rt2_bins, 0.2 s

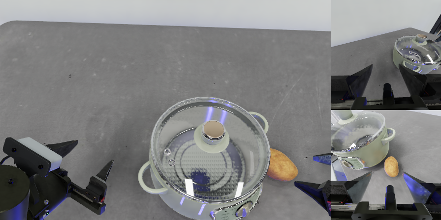R 300 -322 98, 43 61 -67, 72 -68 -16, 88. L 271 110 184, 81 -37 -45, -44 -90 -6, 78. Camera 75 -35 606, 58 3 -81, 5 -100 0

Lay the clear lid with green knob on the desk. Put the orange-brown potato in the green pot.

0 136 120 124 124 140 141 0 134 88 138 135 141 105 43
